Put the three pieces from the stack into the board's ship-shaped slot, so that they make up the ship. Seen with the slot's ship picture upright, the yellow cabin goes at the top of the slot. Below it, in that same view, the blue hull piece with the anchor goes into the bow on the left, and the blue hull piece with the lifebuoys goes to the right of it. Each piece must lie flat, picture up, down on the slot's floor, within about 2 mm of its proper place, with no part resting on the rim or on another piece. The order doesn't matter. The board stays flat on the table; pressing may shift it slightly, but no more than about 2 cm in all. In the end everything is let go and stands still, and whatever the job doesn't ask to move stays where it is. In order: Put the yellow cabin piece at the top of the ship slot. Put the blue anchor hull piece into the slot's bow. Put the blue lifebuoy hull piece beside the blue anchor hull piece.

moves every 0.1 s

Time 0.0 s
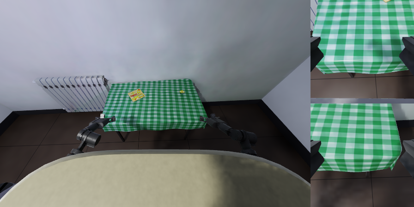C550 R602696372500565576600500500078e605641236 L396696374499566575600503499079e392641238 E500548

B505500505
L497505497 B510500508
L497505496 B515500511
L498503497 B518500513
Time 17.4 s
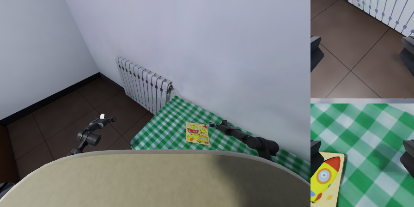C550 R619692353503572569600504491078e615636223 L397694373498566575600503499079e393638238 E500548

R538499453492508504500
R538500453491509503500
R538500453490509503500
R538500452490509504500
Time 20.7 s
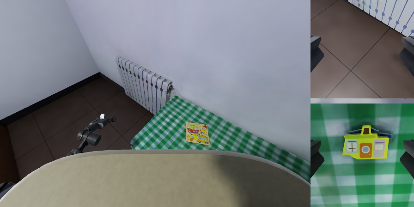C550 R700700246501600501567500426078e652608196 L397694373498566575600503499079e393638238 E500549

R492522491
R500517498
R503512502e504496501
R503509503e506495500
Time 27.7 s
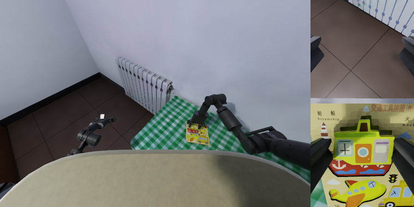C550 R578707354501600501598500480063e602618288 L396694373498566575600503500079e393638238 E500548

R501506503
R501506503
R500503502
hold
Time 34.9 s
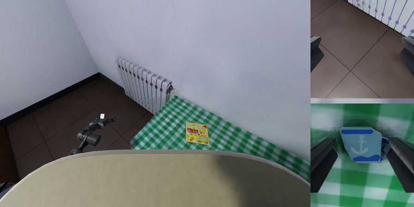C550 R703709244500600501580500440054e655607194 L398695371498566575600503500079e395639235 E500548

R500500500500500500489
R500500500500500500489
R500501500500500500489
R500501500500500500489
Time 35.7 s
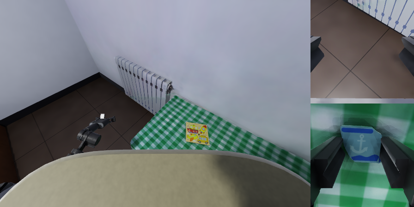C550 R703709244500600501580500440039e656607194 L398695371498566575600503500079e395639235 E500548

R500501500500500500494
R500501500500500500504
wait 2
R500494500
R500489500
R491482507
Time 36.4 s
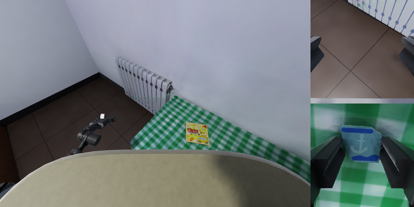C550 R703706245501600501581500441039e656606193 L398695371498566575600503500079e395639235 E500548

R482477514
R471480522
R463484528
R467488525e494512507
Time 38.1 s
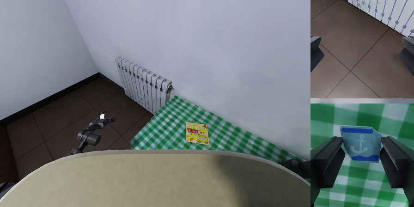C550 R667696271500600501584500445039e655612202 L398695371498566575600503500079e395639235 E500548

R453503536500492499500
R453502536500491499500
R453502536501490500500
R453502536501490500500
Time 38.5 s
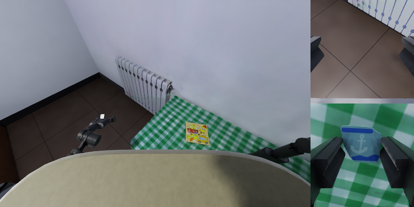C550 R647698285500600501590500457039e655616216 L398695371498566575600503500079e395639235 E500548

R453502537501491500500
R452502537501491500500
R451502537500490499500
R451502538500490499500
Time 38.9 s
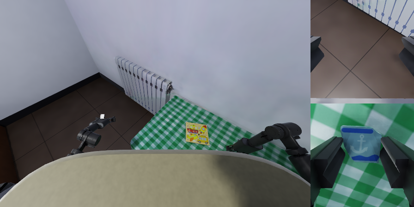C550 R627699300501600501595499470039e649623234 L398695371498566575600503500079e395639235 E500548

R452502538501491500500
R451502537501491500500
R451502537501492500500e468509544
R450501537501493500500e466505543
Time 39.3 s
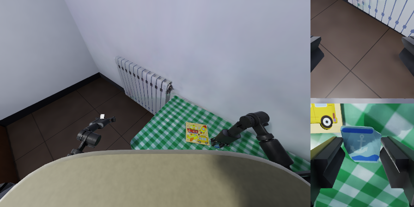C550 R607701314502600501598499481039e635628252 L398695371498566575600503500079e395639235 E500548

R451501537500493500500
R450502537500494501500
R450502537500496501500
R450502536
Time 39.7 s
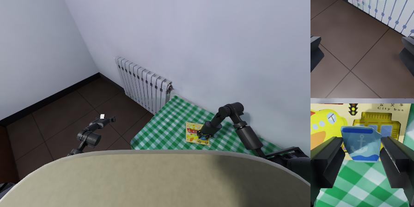C550 R586702329501600501599499487039e619628268 L398695371498566575600503500079e395639235 E500548

R454501533
R459501530
R471505525
R481509521
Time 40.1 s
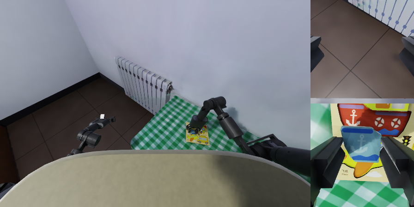C550 R572704341501600501599500487039e605625278 L398695371498566575600503500079e395639235 E500548

R492509513
R497508508
R500505503
hold
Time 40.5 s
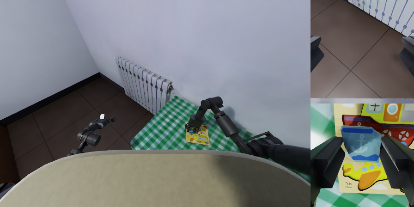C550 R571707344501600501599499487039e602623280 L398695371498566575600503500079e395639235 E500548

hold
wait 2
R500503503
R500505506
R500505506
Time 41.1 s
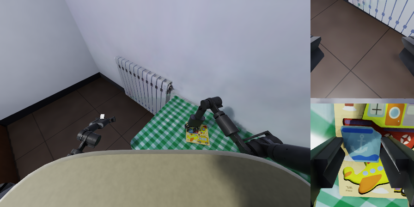C550 R571708345501600501599499487039e601623281 L398695371498566575600503500079e395639235 E500548

R500506504
R500504502
hold
hold
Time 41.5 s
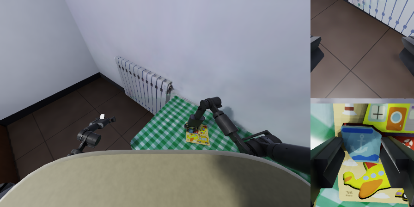C550 R571709346501600501599499487039e601623282 L398695371498566575600503500079e395639235 E500548

hold
R500501501
R501501502
R501501501
R501502501
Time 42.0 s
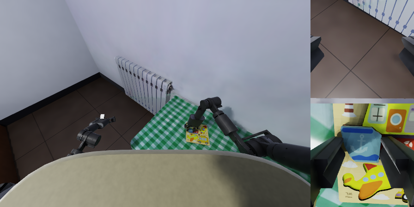C550 R571710346501600501599499488039e601622282 L398695371498566575600503500079e395639235 E500548

hold
hold
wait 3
R500502500
R500502500500500500514
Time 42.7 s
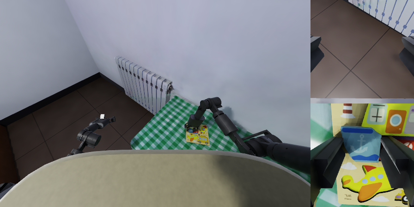C550 R571710346501600501599499487040e601622282 L398695371498566575600503500079e395639235 E500548

R500500500501500500515
R500500500500500500512
R500500500500500500505
hold
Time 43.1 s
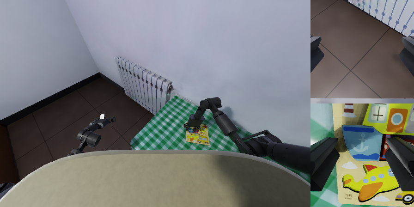C550 R571710347500600502599500488051e601622282 L398695371498566575600503500079e395639235 E500548

hold
hold
hold
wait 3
R500494500500500500520
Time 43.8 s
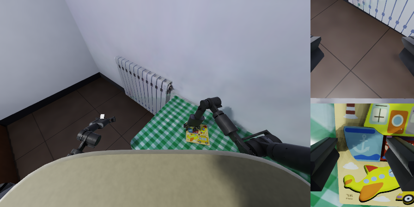C550 R571709347500600502599500488054e601623281 L398695371498566575600503500079e395639235 E500548

R500488500500500500520
R513487490500500499516
R526487479500500500505
R540495468499502500500
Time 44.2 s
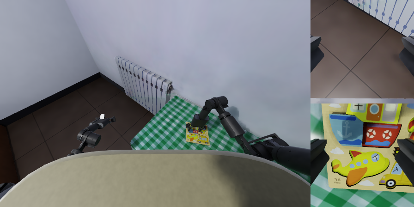C550 R576703343501600503599500488070e607624278 L396694373498566575600503500079e393638238 E500548

R547500463499504500500
R549503460500507499500
R550503460500509499500
R550502459499510500500
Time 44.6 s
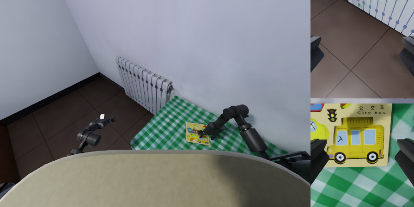C550 R596703327501600502597499477070e624628263 L396694373498566575600503500079e393638238 E500548

R549502460499511500500
R549502460500512500500
R549502460500513500500
R550502460500514500500
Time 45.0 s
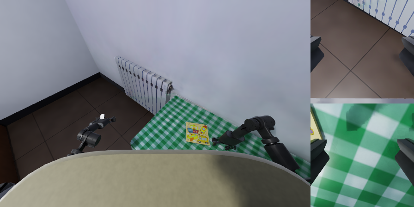C550 R618704309501600502592500460070e641627243 L398695371498566575600503500079e395639235 E500548

R549502459499514500500
R549502459499514500500
R549502460500514500500
R548502460500514499500
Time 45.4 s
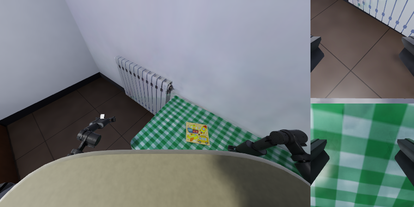C550 R639705293501600502581500442070e652621223 L398695371498566575600503500079e395639235 E500548

R548502459499514499500
R548502459499514500500
R548502459500513500500
R548501459500512500500
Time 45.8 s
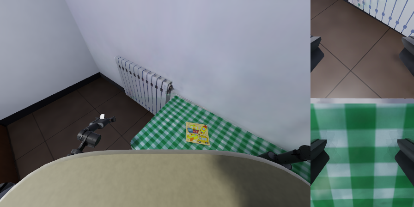C550 R660705277502600502568500427070e654615206 L398695371498566575600503500079e395639235 E500548

R547501459499511501500
R547502460500509500500
R547502460500508500500
R547501460500505500500
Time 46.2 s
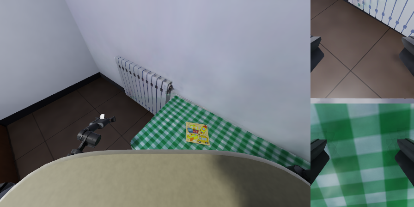C550 R680706261502600501559500419070e653610195 L398695371498566575600503500079e395639235 E500548

R548501461
R545501462
R543501465
R536503472
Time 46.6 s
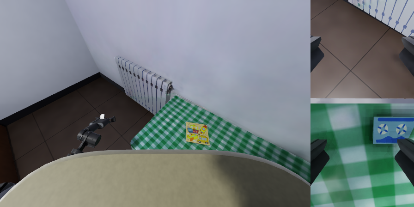C550 R698706245502600501558500419070e653607191 L398695371498566575600503500079e395639235 E500548

R529505479
R518508490
R511510499
R506509503
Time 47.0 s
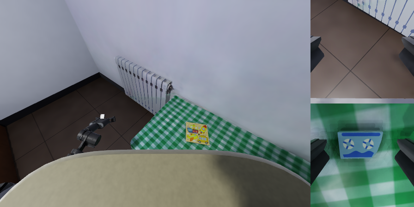C550 R705710241502600501558500418070e655607193 L398695371498566575600503500079e395639235 E500548

R503508504
R501505502
hold
hold
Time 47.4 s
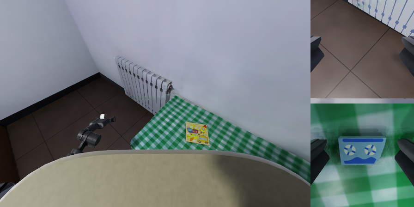C550 R706711242502600501558500418070e655607194 L398695371498566575600503500079e395639235 E500548

hold
R500500500500500500494
R500500500500500500494
R501500500500500500494
R500500500500500500489
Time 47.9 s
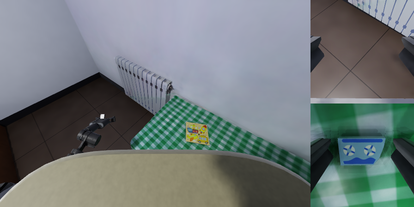C550 R706711242502600501558500418063e655607194 L398695371498566575600503500079e395639235 E500548

R500500500500500500489
R500500499500501500489
R500500500500501500489
R500500500500500500489
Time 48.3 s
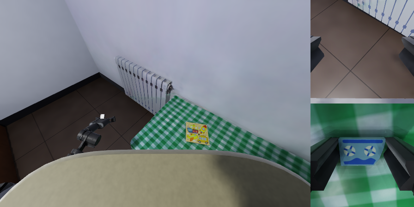C550 R706711242502600501558500418049e655607194 L398695371498566575600503500079e395639235 E500548

R500501499500500500489
R500500500500500500489
R500500501500500500494
R500500500500500500494
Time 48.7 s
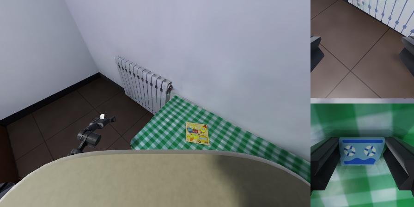C550 R706711242502600501558500418048e655607194 L398695371498566575600503500079e395639235 E500548

R500500500500500500494
R500500500500500500504
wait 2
R500495500
R500489500
R492485506
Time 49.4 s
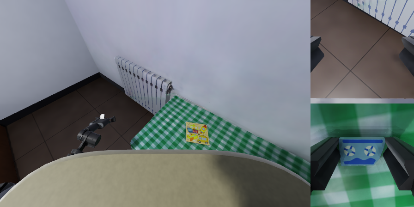C550 R706708243502600501558500419048e655607194 L398695371498566575600503500079e395639235 E500548

R485484513
R486490512
R490497508
R495499504
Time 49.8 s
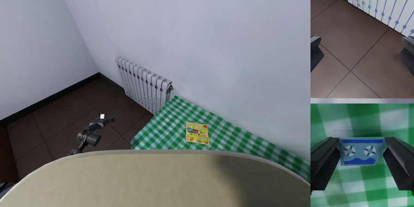C550 R701704247502600501558500419048e655606193 L398695371498566575600503500079e395639235 E500548

hold
hold
hold
R497497502
R495494504500499500500
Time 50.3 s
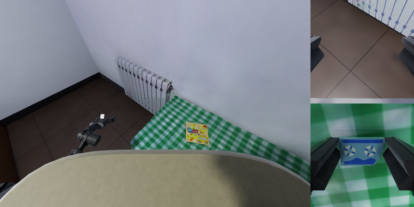C550 R700703248502600501559500419048e655606193 L398695371498566575600503500079e395639235 E500548

R483496514500497500500
R472498523500496500500
R463499532500493500500
R458500536500491500500
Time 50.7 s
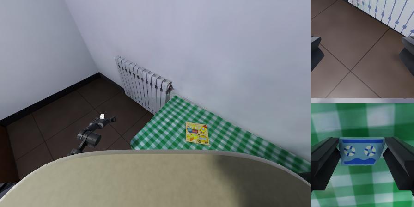C550 R687703258502600501564500423048e655608195 L398695371498566575600503500079e395639235 E500548

R456500538500489500500
R456500538500488500500
R457500539500488500500
R457499539500488500500
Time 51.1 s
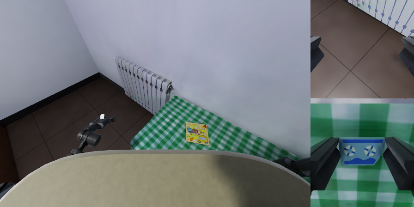C550 R668703274501600501576500435048e656611204 L398695371498566575600503500079e395639235 E500548

R456499539500487499500
R457499539500486499500
R457499539500486500500
R457499540500487500500
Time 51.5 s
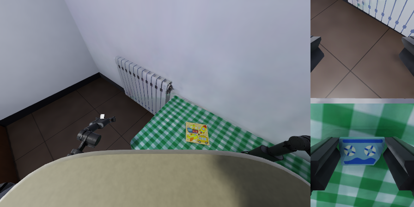C550 R649703289501600500587499451048e658615220 L398695371498566575600503500079e395639235 E500548

R456499541501487500500
R456499541501487500500
R456499540501488500500
R455498540501489500500
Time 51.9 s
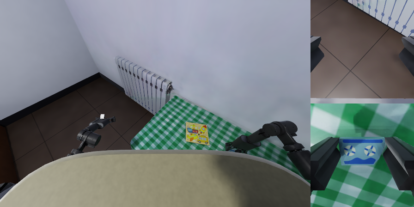C550 R631703305502600501594499467048e651621238 L398695371498566575600503500079e395639235 E500548

R455499540500489500500
R455499540500490500500
R454498540501492500500
R454499540501493500500
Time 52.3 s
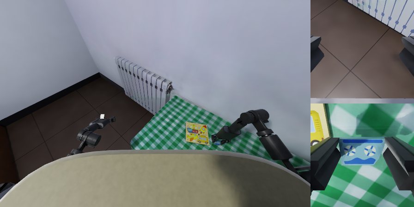C550 R612703321502600502598499479048e637626256 L398695371498566575600503500079e395639235 E500548

R454499540500496500500
R454498540
R457499537
R461500533
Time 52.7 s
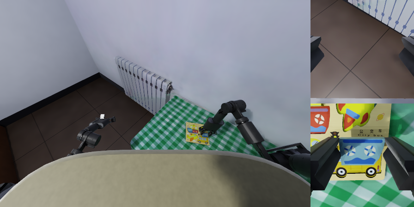C550 R595704337502600501598498481048e621626271 L398695371498566575600503500079e395639235 E500548

R469503525
R476506519
R485507512
R491507506
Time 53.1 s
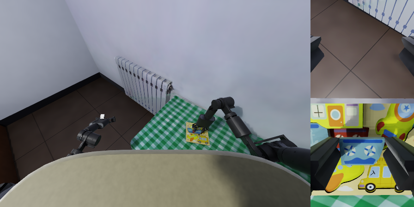C550 R586706343501600501598499481048e612624278 L398695371498566575600503500079e395639235 E500548

R497504502
hold
hold
hold
R497501502
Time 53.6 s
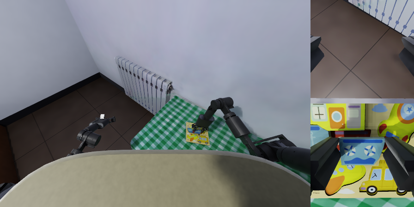C550 R585707344502600501598499481048e611624278 L398695371498566575600503500079e395639235 E500548

R494502503500499500500
R494504503
R495504503
R495504503
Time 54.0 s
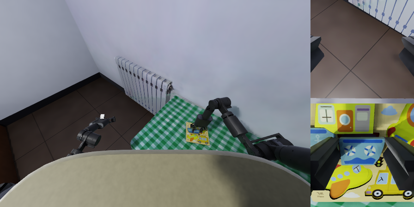C550 R583708345502600501598499482048e609624279 L398695371498566575600503500079e395639235 E500548

R496504502
R499502501
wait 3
R499501500
R499502500
